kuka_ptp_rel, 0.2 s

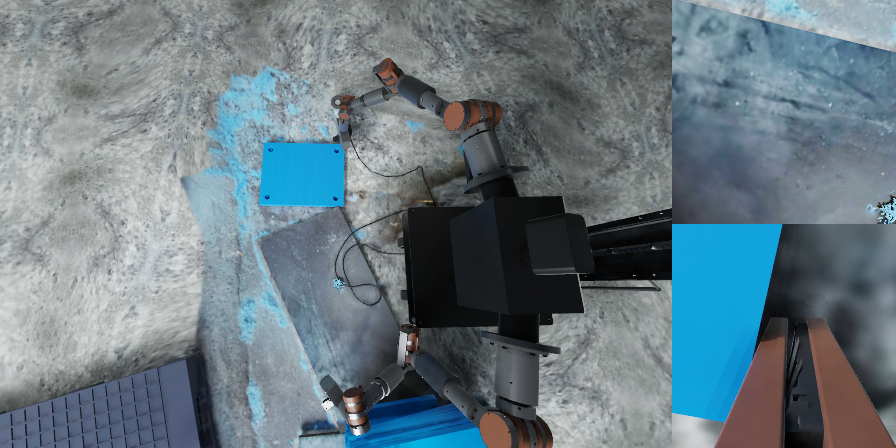R joints -71 35 36 -41 89 46 -26, 380 -726 22, 0 -3 -100, 19 -98 3, 0. L joints -115 -107 75 -120 23 121 -24, 467 440 360, 29 -1 -96, 58 -80 19, 72. Camera 444 62 1497, -1 -21 -98, -100 3 0

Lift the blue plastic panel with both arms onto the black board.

R: PTP_REL {A1 -0.41, A2 -0.25, A3 -0.10, A4 -0.60, A5 0.10, A6 -0.36, A7 0.34}
L: GRIP(71.2)
